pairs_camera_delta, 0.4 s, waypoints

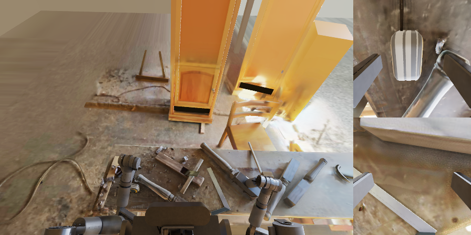R 395 437 1144, -4 43 90, 74 63 -26, 80. L -288 420 1146, -2 68 73, 16 -72 68, 61. Camera 1211, 3 -69 -73

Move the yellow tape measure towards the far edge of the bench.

R: position x=+0 y=+0 z=+0 | L: position x=+3 y=+15 z=+3 rotation rx=-0.2 ry=+0.2 rz=+0.5 grip=-1
